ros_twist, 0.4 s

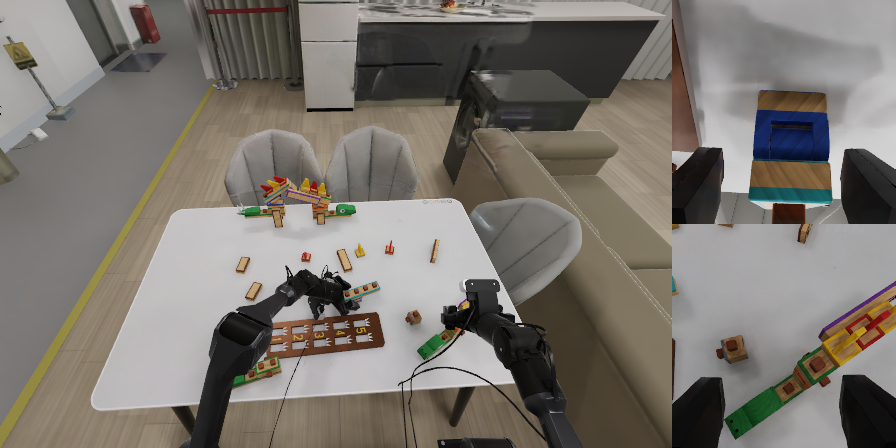R 270 -304 232, 67 -3 -75, -5 -100 0, 60. L 436 -51 34, 21 -67 -72, 95 31 -2, 62. Camera -68 23 907, 69 -3 -72, -5 -100 0

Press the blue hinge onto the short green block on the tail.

right_twist: {linear: {x: 0.000, y: 0.000, z: 0.000}, angular: {x: 0.00, y: 0.00, z: 0.00}}
right_gripper: {position: 0.061}
left_twist: {linear: {x: 0.002, y: -0.010, z: -0.017}, angular: {x: 0.00, y: 0.00, z: 0.00}}
left_gripper: {position: 0.061}
